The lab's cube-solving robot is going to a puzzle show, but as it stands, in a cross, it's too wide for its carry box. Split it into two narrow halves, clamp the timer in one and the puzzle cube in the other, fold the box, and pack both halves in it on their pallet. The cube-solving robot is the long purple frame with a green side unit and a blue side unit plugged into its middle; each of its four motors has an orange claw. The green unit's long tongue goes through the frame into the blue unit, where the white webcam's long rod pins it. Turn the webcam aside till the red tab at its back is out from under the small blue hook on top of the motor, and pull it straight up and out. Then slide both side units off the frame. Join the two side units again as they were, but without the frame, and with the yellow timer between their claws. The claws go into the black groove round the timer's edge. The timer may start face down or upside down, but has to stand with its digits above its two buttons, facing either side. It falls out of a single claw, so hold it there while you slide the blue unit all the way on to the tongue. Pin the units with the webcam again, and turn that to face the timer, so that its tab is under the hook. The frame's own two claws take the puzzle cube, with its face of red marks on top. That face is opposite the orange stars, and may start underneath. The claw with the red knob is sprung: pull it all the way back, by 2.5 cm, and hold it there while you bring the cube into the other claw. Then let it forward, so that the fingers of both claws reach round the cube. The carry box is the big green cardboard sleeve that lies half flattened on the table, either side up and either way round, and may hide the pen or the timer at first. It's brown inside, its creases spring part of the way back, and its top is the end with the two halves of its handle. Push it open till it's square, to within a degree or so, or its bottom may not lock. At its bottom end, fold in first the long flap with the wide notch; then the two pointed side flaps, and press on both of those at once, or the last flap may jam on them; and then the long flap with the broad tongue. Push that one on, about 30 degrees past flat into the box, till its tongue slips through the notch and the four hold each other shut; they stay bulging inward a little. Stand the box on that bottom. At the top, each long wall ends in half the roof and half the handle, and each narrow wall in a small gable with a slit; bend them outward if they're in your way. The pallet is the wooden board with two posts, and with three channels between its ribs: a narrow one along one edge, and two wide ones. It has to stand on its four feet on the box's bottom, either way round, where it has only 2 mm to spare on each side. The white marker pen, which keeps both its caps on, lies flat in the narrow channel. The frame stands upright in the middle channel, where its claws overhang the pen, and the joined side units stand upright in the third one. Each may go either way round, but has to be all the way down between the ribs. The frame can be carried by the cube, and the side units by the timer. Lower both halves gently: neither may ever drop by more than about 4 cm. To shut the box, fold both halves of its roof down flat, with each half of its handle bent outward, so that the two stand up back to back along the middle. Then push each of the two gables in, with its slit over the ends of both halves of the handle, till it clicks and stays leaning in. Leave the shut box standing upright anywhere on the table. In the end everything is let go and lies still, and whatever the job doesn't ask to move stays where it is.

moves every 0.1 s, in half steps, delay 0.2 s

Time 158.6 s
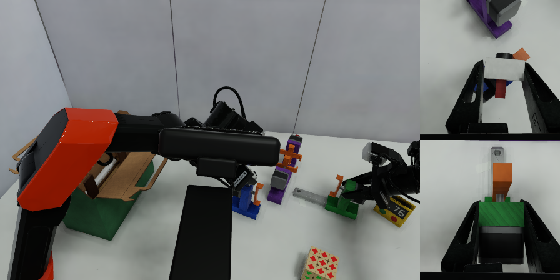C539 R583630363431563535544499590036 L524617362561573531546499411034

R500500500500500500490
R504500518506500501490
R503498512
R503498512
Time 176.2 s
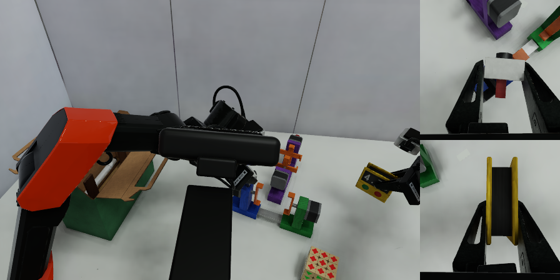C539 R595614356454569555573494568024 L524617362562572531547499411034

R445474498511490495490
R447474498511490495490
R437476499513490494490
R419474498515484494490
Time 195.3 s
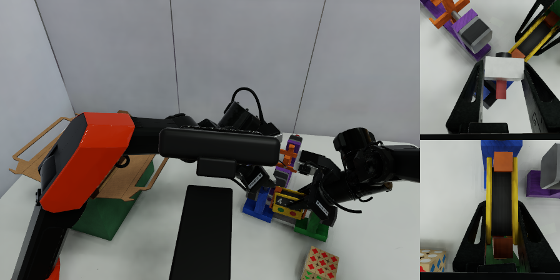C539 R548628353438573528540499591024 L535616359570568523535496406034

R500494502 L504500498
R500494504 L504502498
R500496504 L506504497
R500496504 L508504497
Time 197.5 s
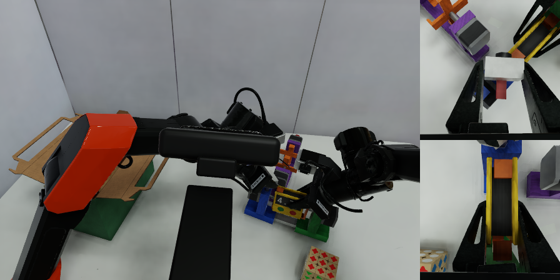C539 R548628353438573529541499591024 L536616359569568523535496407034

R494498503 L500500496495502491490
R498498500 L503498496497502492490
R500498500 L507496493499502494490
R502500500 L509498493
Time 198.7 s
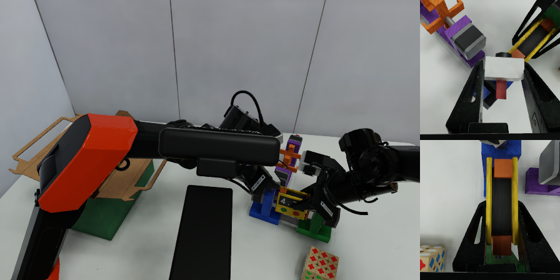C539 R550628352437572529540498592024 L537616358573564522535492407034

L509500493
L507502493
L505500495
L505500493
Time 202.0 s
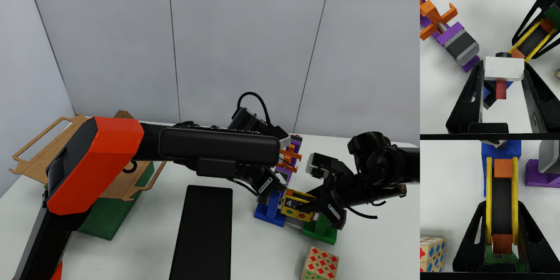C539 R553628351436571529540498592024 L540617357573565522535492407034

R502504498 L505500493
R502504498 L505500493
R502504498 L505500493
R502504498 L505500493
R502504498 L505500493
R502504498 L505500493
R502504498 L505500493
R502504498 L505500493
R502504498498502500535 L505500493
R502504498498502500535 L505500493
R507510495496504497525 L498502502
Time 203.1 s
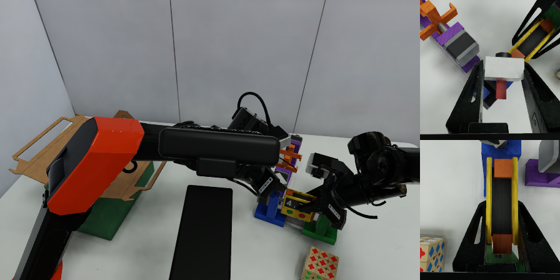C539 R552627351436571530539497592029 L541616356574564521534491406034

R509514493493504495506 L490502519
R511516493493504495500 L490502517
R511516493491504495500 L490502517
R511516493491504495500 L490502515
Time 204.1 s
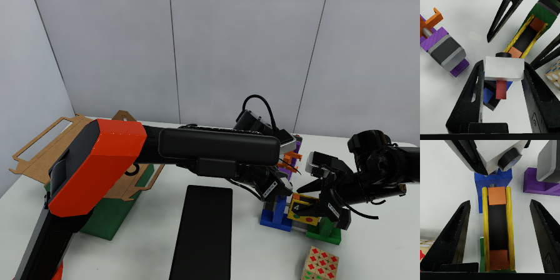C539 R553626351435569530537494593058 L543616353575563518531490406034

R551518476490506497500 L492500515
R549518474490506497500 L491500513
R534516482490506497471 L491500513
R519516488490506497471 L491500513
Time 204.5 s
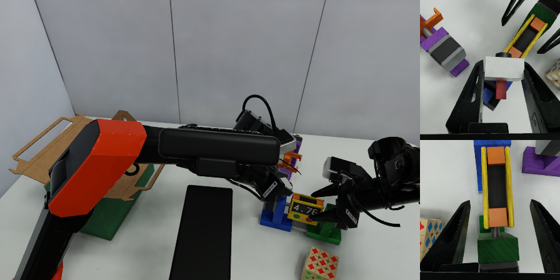C539 R560627348435569531537494593058 L543616353575563518531490406034

R511514491492504497482 L493500511
R511514491492504497493 L493500511
R511514491492504497493 L493500511
R509516491492504497493 L493500511
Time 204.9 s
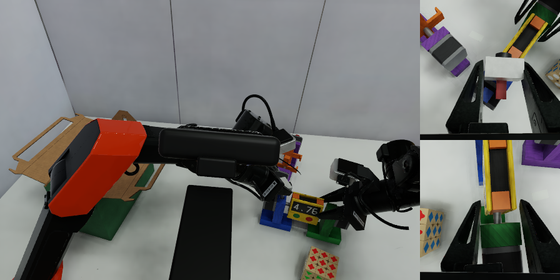C539 R563627347435570531538494592036 L543616354575564519532490406034

R509516491492504497490 L493500511
R511514491492504497490 L493500509
R509514493490504497490 L501500506500498500490
R505516493490504497490 L508498503
R503514494492504497490 L514500502500498498490
R501514494492504497490 L518500500
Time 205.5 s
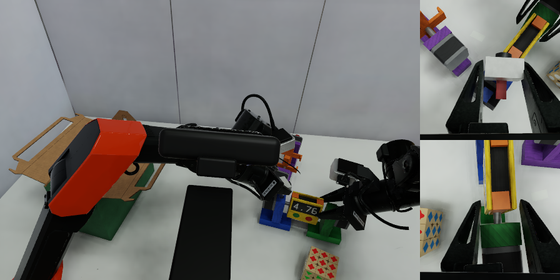C539 R563627347435570531538494592036 L543616354575564519532490406034

R503514492492504499490 L510512501
R505516491492502499490 L504520502502502500490
R505516489492502499490 L502524500502492500490
R505516487490502499490 L500524500500484500490
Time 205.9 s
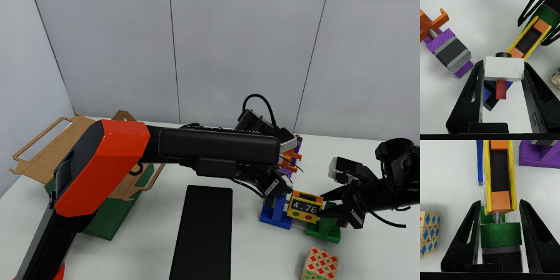C539 R562627348436570532539494592036 L543617355574564521534490407034

R505516487490502499490 L500522498502480502490
R505514487490502499490 L498518498502480500490
R505514487490502499490 L500510498502488500490
R505514487490502499490 L498504500500506500490
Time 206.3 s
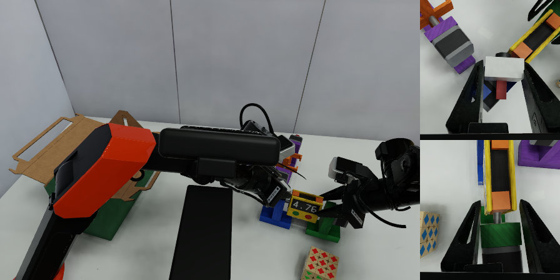C539 R562627348436570533539493592036 L543622356571564528544491411034

R505514487490502499490 L498506500500518500490
R508514485490502499490 L498508500498524500490
R512514482490502499490 L496510502500524502490
R512514484490504499521 L496502502500516502490
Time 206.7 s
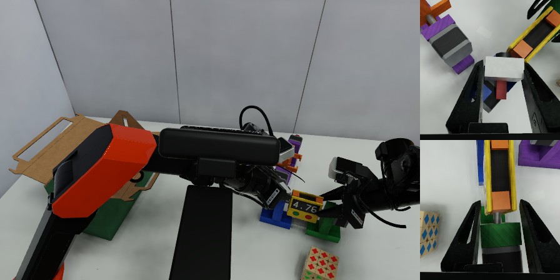C539 R563627348436570532539493592036 L543622355573563525540491409034

R510514487490504499521 L495500505498506502490
R511516489490504497515 L495500505
R511516489490504497500 L495500505
R511514491490504497500 L496500502
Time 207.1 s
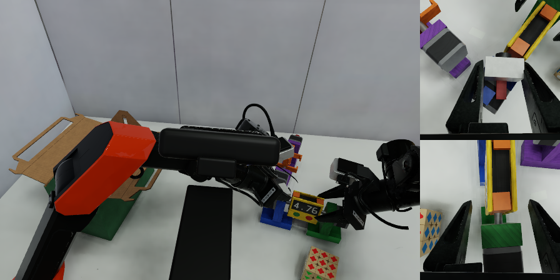C539 R563627347435569532538493592055 L543622355575563517530490405034

R511514491492504497500 L496502502
R511516491492506497500 L496502502
R509516491490506497500 L496502502
R509516489490504497500 L496500502
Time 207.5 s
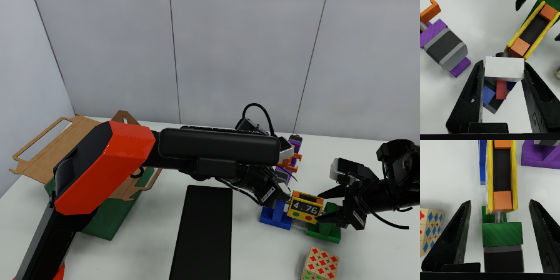C539 R563627347435569531538493592056 L543622355575563517530490405034

R511516489490504497500 L497500504
R511516489492504497500 L496500502
R509516489492504497500 L496502502
R511516491492504497500 L496502502
R511516491490504497500 L496500502
R511516489490504497500 L498498504
R509516489490504497500 L498500504
R509516491490504497500 L496502502
R511516491492504497500 L496502502
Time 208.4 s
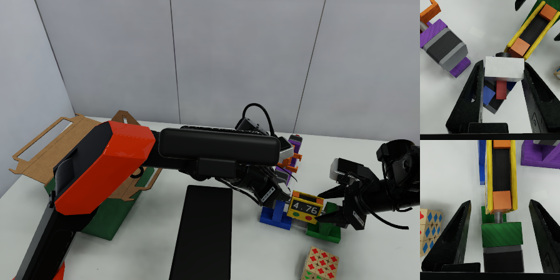C539 R563627347435569532538494592056 L543622355575563517530490405034

R520486485492504497500 L496500502
R528458481490504497500 L496500502
R527464487492506497500 L496500502
R528464495496514498500 L486502500502508502490
R532460494494522501500 L473502495502514502490
R533468504496534500500 L461502495500516502490
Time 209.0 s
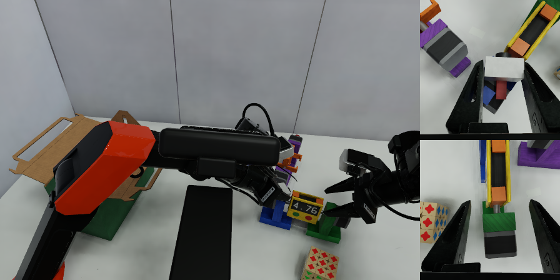C539 R565619346436570531539495592056 L543622355576563516529490405034

R528484513496542502500 L459502493498516502490
R524498515498542502500 L459502493498516502490
R524506513496542500500 L459502491500516502490
R522510514496542500500 L459502491500516502490
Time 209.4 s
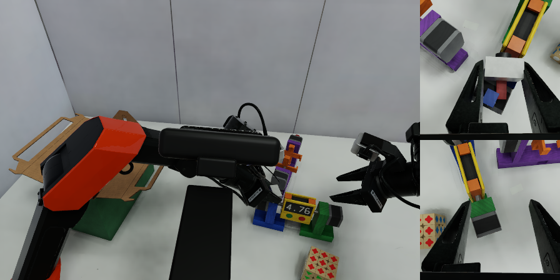C539 R569612349441567546558496581056 L538622353577563507517491402034

R520510512496540502500 L461502491498516502490
R514514502496526500500 L473500495498508502490
R514516502496524498500 L475502497498506502490
R517516504494528501500 L477502493500510502490
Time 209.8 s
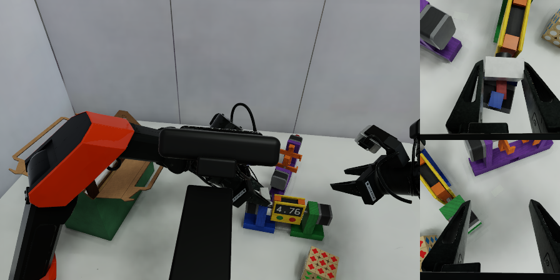C539 R572610354452564561576496564056 L532622351578563498505491401034

R515514504494526501500 L475502495498510502490
R514516500492520499500 L479502496498506502490
R514518502494520499500 L486502500
R517518504494526501500 L492502499
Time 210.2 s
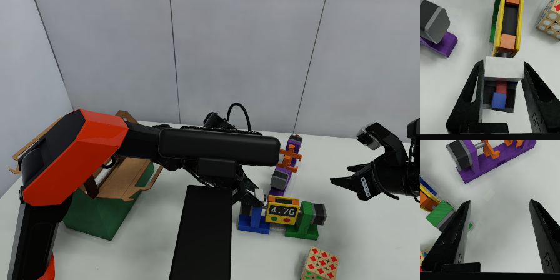C539 R573609356460562568585497553056 L529622350578563494499491400034

R517516504494528501500 L494502499
R516516502494522501500 L494502499
R514518498494512499500 L494502499
R513522492492508499500 L494502499
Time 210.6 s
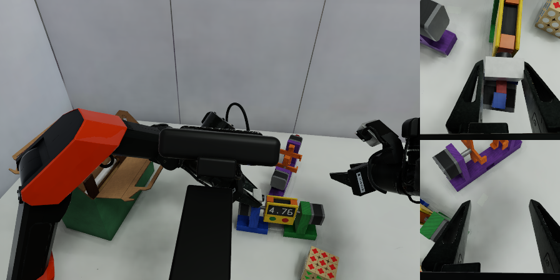C539 R574609358468560573591498541056 L528622350578563493498491400034

R513522492490506499500 L494502499
R513520492490506499500 L494502499
R513520492492506497500 L496502500
R511520495492506497500 L496502500
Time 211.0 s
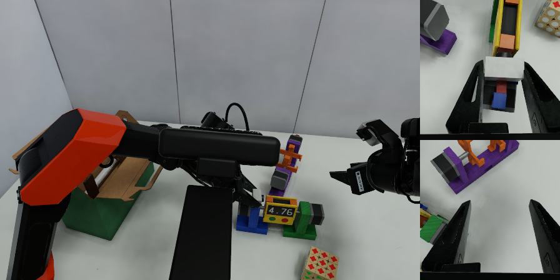C539 R574609359469560574592498540056 L528622350577563493498491400034

R511520495492508499500 L496502500
R513520494492508499500 L496502500
R513520494492506497500 L496502500
R513522492492506497500 L496502500
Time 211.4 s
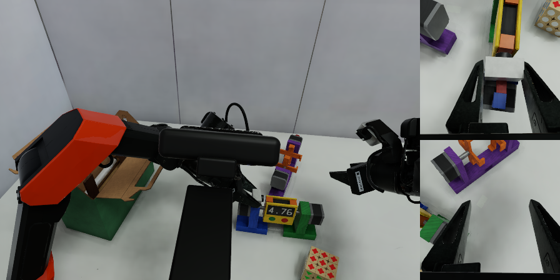C539 R574608359469560574592498540056 L528622350577563493498491400034

R513520492492506499500
R513520492490506499500
R513520492492506497500
R513522494492506497500
R513520494492508499500
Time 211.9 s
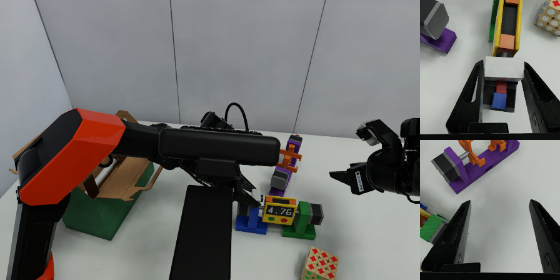C539 R574609359469560574592498540056 L527622350577563493498491400034

R513520494492508499500
R513520492492506499500
R513522492490506497500
R513522492490506497500
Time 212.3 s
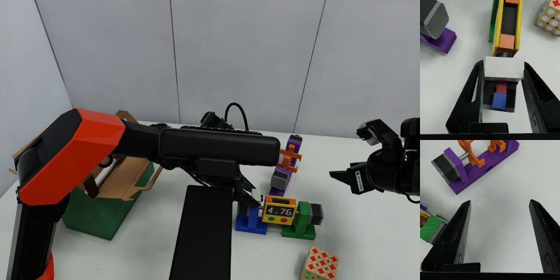C539 R574608359469560574592498540056 L527622350577563493498491400034

R515524490490508497500 L500500500500508502490
R517526490488510497500 L500500500500514502490
R519530490486510498500 L502498504500508500518
R519530488486510498500 L504500503500502498518
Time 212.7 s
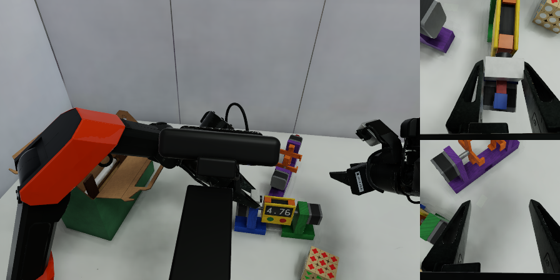C539 R574609359470561574592498540056 L527622350576564490495491401034

R521530487486510498500 L506498501502500498516
R519530488486510498500 L506496503
R519528490488508499500 L526496501506504499500
R517524492490508499500 L546496499508506503500
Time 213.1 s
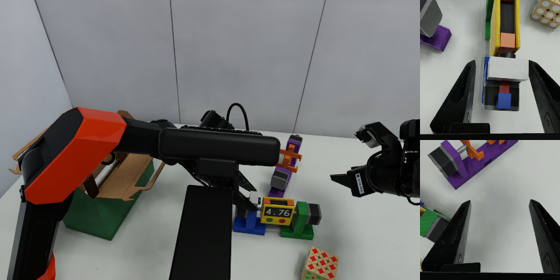C539 R575610358471563572592499538056 L526623350575565488493490401050

R515522492490508499500 L562498497511508505500
R513522492490508497500 L566500492511510505500
R513522492490506497500 L564504494511508505500
R513522492490506499500 L562504495510508503500
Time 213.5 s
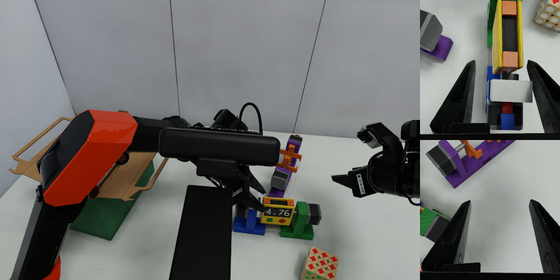C539 R575610357472563572593499537056 L532623350572569488490493401050

R513522492490506499500 L544502495508506501500
R513522492490506499500 L526500499
R513522492490506499500 L512498501502500498460
R513522492492506499500 L510494501503500496460
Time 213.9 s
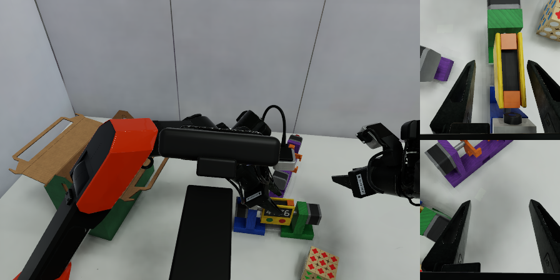C539 R575611357472564572593499537056 L540624349569572489487497401050

R513522494492506499500 L510494501503502496462
R513522494492508497500 L510492501503500496477
R513522492490508497500 L510492501502500496477
R513522492490506499500 L508492501502500496477
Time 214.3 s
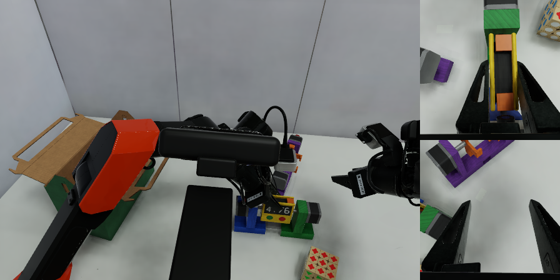C539 R575611357471563572593499538056 L540624349568572489486498401024

R513520492490506499500 L508492501
R513522492490506499500 L508494501
R513522492492506497500 L510492501
R513522492492506497500 L510492501
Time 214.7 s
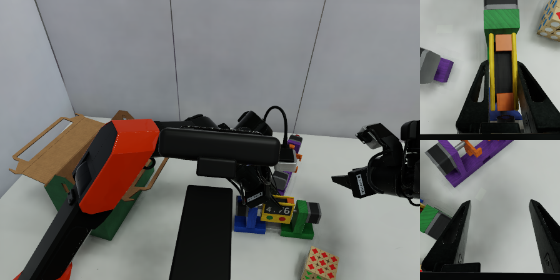C539 R575611357471564572593500537056 L540624349568572489486498401024

R513520492492506499500 L498472498503502496490
R513522492490506499500 L485452496
R513522492490506499500 L475438495
R513520492490508497500 L476422499505498491490
R513522492490508497500 L476404505506488485490
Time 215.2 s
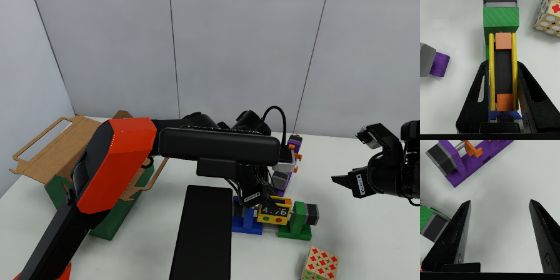C539 R575611357471563572593499538056 L537624347566575488486496401024

R513520494492506499500 L477390509506480481490
R513520494492506499500 L481394508508484481490
R513522492492506499500 L477396509508480483490
R513520492492506497500 L473398509506474483490
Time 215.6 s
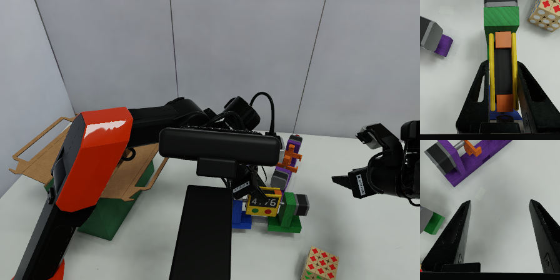C539 R575611357472564572593499537056 L530614348565575493495495400024

R513522492490506499500 L473398507506476483490
R498526500490518497500 L468394506508476481490
R485530506492530497500 L465396508508474483490
R474530505493528495500 L466400506508476483490
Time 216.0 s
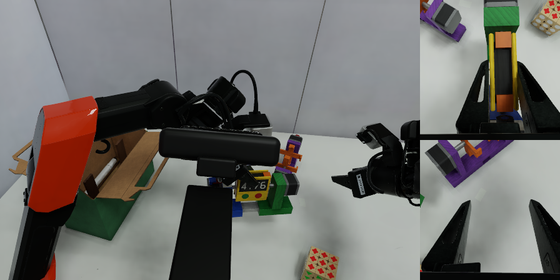C539 R576611358473564572594500535056 L523604349566575504512495401024

R474532503493528495500 L462400505506476481490
R473530507493530495500 L457402507506474481490
R475530507493528495500 L457408507508476483490
R477532507491528493500 L453410512508474483490
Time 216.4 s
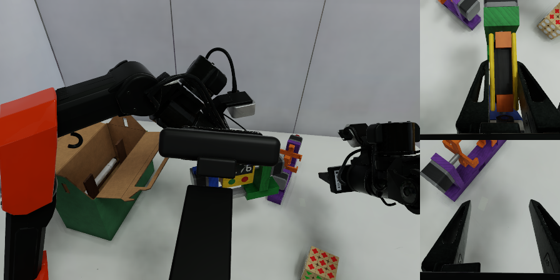C539 R570612360488563576599500517056 L514593350565575516530494405024

R477532509491532493500 L449412514508472483490
R477530511493528493500 L451418514508474485490
R475530511493528491500 L448422518510474483490
R477530511493530491500 L444428521508474483490
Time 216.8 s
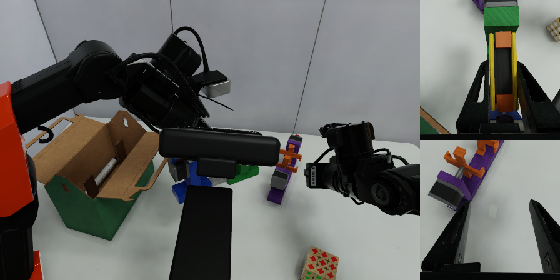C539 R563614363502563578600500498056 L504584352561575528547494412024

R475528511493528491500 L442434521508474485490
R477528511493528491500 L440438523509474487490
R475526513495530491500 L439442527510472487490
R479526513495528491500 L441448527510474487490
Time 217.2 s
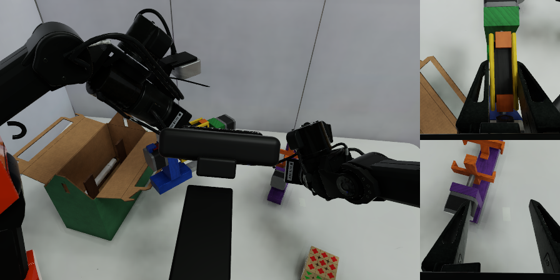C539 R556616366516563576598500479056 L492578355555574538562494421024

R479526513495528489500 L439454529510474487490
R480524515495532489500 L435462530511472489490
R478522515495528489500 L437466530511474491490
R491520509495516489500 L437470530513474490490
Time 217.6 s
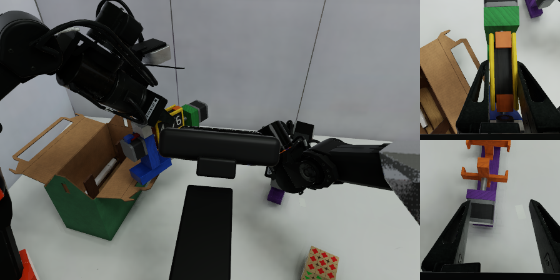C539 R549617368529563572592501461056 L479575360548574548575495434024

R506516503495506489500 L435474532513474490490
R518512500497504490500 L439478529513474490490
R520508498497506490500 L437480528515474492490
R520508498497506490500 L439484525515476492490
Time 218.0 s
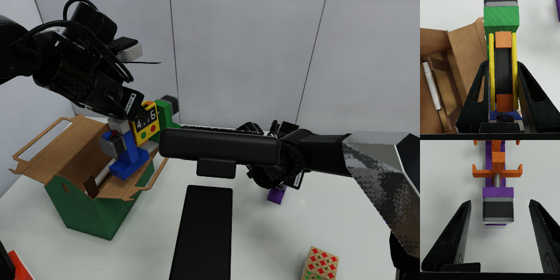C539 R544620370535564569589499455056 L466576365538574556585496447024

R520510498497504490500 L440486523513478494490
R520508498497504492500 L464478516513486492490
R520510496497504492500 L473476513515490494490
R522510495497506490500 L476478515515490494490
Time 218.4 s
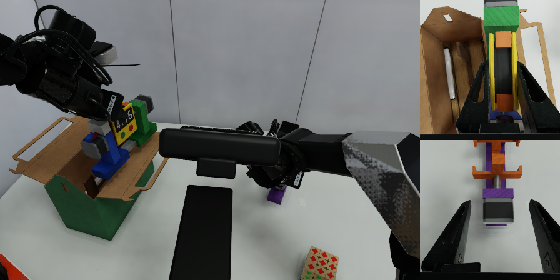C539 R544619370536563569589499454056 L455579369528574562592498461024

R522510495497506490500 L475480513513490494490
R520510498497504490500 L480478515513490494490
R520510498497504492500 L486476514515494494490
R520510496495506493500 L488474514515494494490
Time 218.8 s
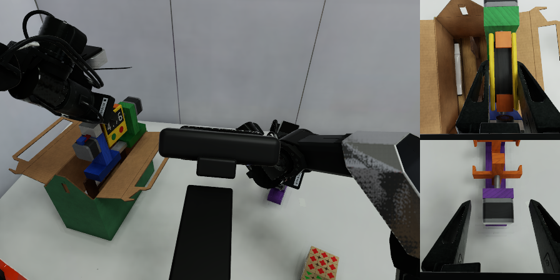C539 R545619370536563569589499454056 L449581370523574563594499467024

R520508496495506491500 L489474511513494494490
R520508498497504490500 L489472511513494494490
R520508498497504492500 L490474513515496494490
R520510498497504492500 L491472513515496494490
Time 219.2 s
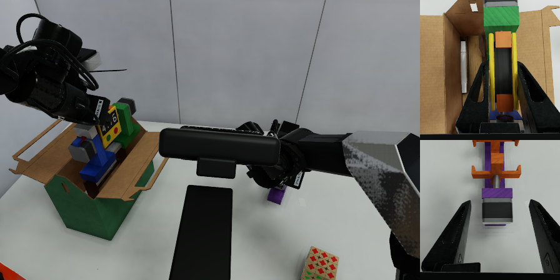C539 R545619370536563569589499454056 L446583371520574565596500471024

R520512496497504490500 L497470510515498494490
R520510496497504490500 L503468510513500494490
R520510496495506491500 L505468509513500494490
R520510496495506493500 L505468509513500494490
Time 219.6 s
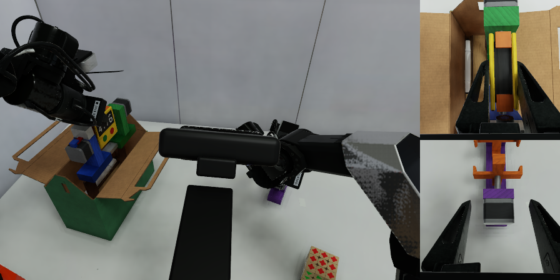C539 R545619370536563569589499454056 L444583371518573566596500473024

R520510498497504492500 L507468511513500494490
R520508498497504492500 L507468511513500494490
R520510496497504490500 L505468511513500494490
R520510496497504490500 L505470511513500494490
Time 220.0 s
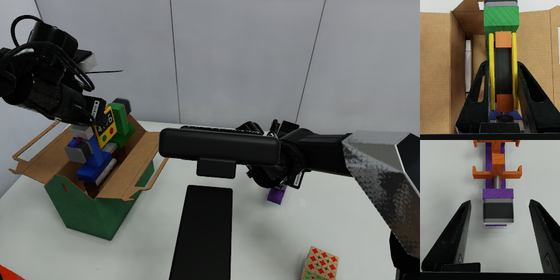C539 R545619370536563569589500454056 L444583371518573566596501473024

R520510498497504490500 L507470511513500494490
R520510496495504493500 L507470511513500494490
R520510496495506493500 L505470511513500494490
R520508498497506492500 L505470511513500494490
